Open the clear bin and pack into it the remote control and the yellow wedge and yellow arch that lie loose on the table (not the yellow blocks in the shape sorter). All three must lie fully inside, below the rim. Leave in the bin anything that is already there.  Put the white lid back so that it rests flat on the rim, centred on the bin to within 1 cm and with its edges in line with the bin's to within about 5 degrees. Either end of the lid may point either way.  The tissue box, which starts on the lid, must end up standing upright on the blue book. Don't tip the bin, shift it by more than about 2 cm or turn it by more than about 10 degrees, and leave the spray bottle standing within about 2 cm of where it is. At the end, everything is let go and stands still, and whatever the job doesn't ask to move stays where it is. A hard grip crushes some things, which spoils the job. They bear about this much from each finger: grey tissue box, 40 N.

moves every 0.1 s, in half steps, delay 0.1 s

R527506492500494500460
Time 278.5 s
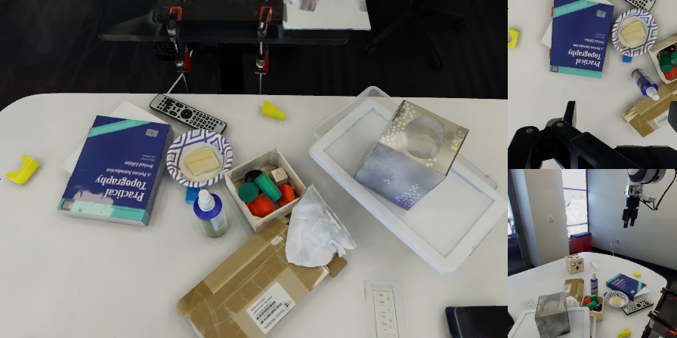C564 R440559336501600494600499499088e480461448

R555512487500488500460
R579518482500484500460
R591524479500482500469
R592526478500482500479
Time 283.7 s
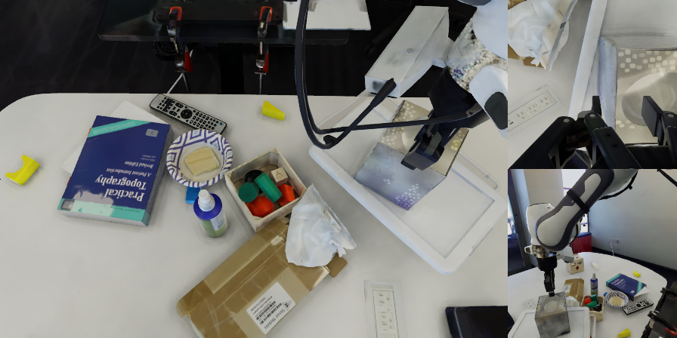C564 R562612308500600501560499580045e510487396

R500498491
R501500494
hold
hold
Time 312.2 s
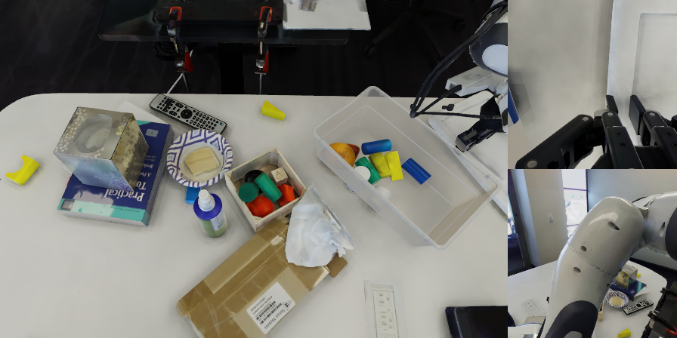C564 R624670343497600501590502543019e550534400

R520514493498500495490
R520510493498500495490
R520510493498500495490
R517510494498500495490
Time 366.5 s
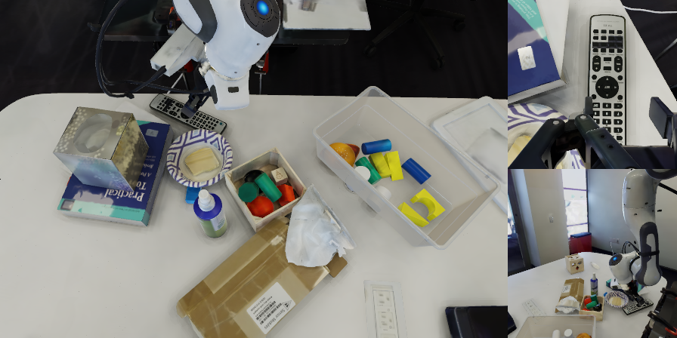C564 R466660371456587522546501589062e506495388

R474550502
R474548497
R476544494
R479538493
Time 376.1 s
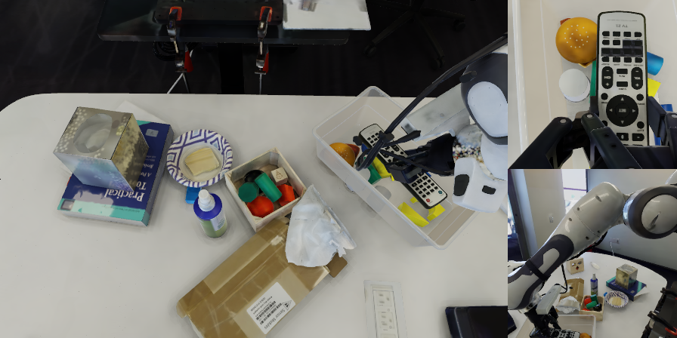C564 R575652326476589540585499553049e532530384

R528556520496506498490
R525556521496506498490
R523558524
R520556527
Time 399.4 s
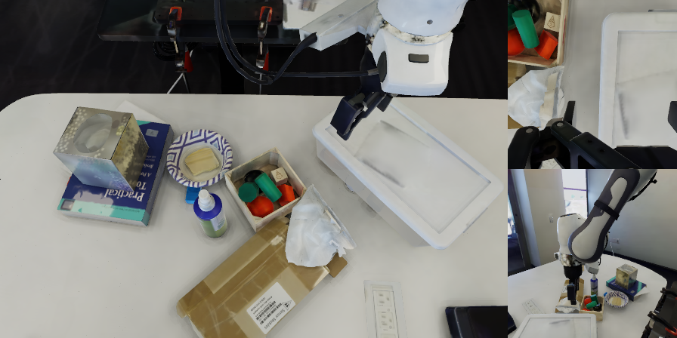C564 R547621327499600501579500561088e509478406

R502502496
R504502497
R502502496
R502502496
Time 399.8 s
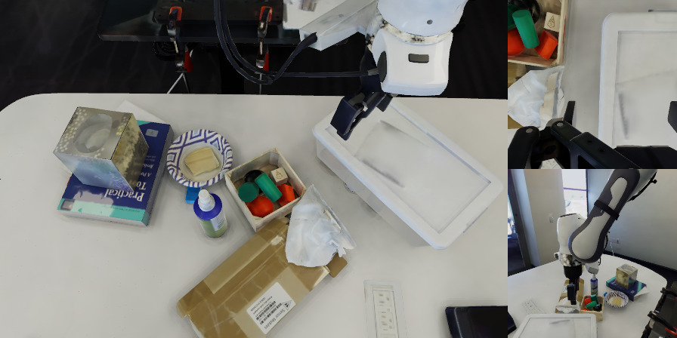C564 R547621327499600501579500561088e509478406

R504502497
R502502496
R502502496
R501502498
R503502499
done
